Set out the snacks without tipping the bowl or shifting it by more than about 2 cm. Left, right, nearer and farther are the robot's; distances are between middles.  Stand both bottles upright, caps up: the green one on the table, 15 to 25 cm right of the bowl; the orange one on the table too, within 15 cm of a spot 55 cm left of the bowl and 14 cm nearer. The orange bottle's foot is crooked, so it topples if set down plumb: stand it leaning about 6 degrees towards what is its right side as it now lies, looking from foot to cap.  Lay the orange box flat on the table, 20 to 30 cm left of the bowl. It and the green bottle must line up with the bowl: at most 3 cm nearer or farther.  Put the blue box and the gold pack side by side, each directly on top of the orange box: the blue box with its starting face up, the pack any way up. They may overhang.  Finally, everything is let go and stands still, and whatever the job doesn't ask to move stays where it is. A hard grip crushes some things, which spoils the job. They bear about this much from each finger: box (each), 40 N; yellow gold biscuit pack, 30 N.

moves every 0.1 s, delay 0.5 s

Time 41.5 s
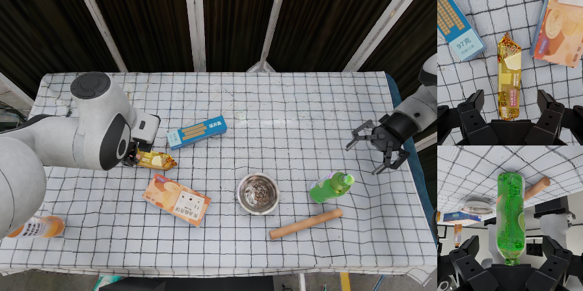C569 R600675305432544442565500424085e604597248 L443684318500600500480500402072e435548228

L500538503
L501529503
L501518502
L500515501
L500508501500500500470
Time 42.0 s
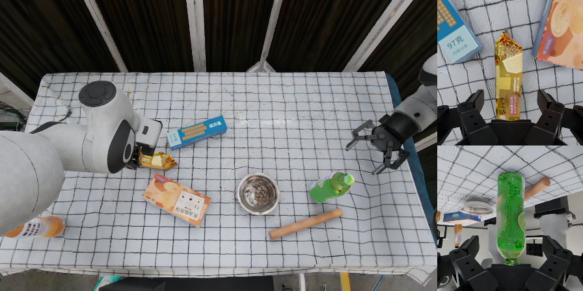C569 R600675305432544442565500424085e604597248 L442696318500600499480499402072e437551235

L501502502500500500470
L500498502500500500473
L500499500500500500482
L499499500500500500491
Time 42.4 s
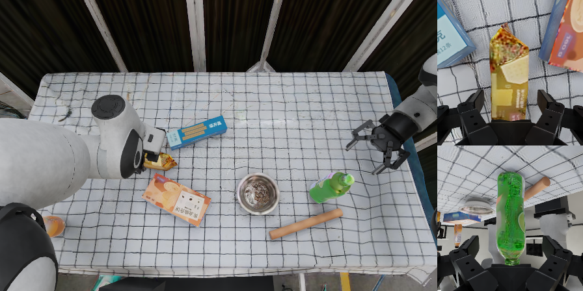C569 R600675305432544442565500424085e604597248 L443705318500600500480500402072e439555244

hold
hold
hold
hold
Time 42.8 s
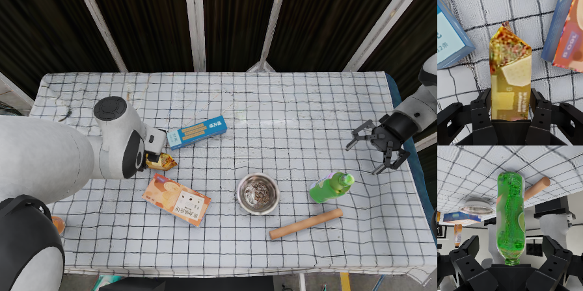C569 R600675305432544442565500424085e604597248 L443706318500600500480500402043e440556245

L500492500
L500484500
L500464499
L501451498
L506450494
L510459490
